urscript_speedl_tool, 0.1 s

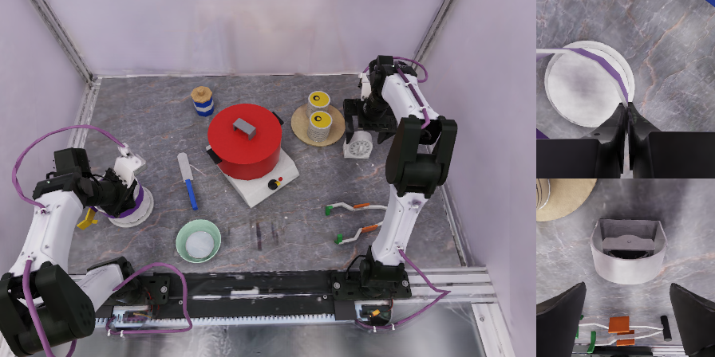R 293 807 565, -2 99 16, 100 2 -2, 87. L -351 805 352, 37 82 43, 77 -1 -64, 3. Camera 903, 1 88 47, 100 -1 0

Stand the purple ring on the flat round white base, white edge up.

speedl(in_tool([0.000, 0.000, 0.000, 0.00, 0.00, 0.00]), a=5) # right
rq_move(0) # right
speedl(in_tool([-0.017, 0.002, 0.037, 0.03, 0.00, -0.01]), a=5) # left
rq_move(255) # left
